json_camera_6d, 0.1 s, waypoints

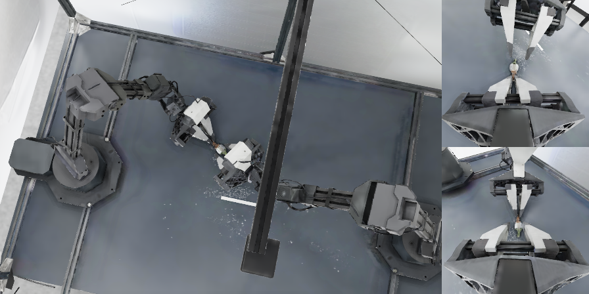R 8 15 1421, -60 -47 65, 69 -71 13, 32. L -32 -22 1464, 61 65 45, -61 75 -26, 5. Camera 1444, 0 -20 -98
{"right": {"position": [0.008, 0.015, 1.421], "rotation": [-0.403, -0.526, -0.749, 0.692, -0.710, 0.127], "gripper": 0.032}, "left": {"position": [-0.032, -0.022, 1.464], "rotation": [0.502, 0.114, -0.857, -0.609, 0.750, -0.257], "gripper": 0.005}}

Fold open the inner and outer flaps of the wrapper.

{"right": {"position": [0.006, 0.010, 1.434], "rotation": [-0.427, -0.558, -0.712, 0.698, -0.703, 0.132], "gripper": 0.032}, "left": {"position": [-0.032, -0.021, 1.465], "rotation": [0.509, 0.114, -0.854, -0.606, 0.751, -0.261], "gripper": 0.000}}
